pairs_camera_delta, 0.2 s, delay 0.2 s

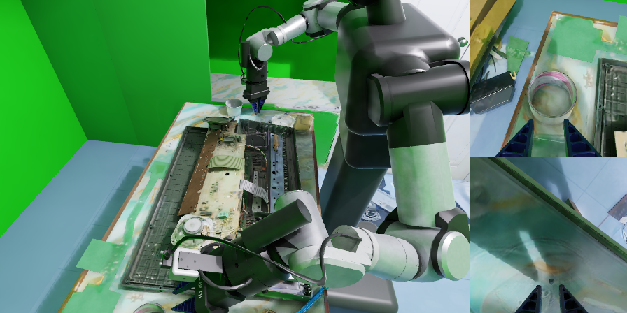R 100 -207 1229, 0 74 68, 88 -32 35, 16. L -109 266 498, -78 51 36, -11 -67 73, 27. Camera 702, 0 -73 -68

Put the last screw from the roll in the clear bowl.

R: position x=+0 y=+5 z=+4 grip=-16 | L: position x=+0 y=+0 z=+0 rotation rx=-0.1 ry=+0.0 rz=+0.1 grip=+1
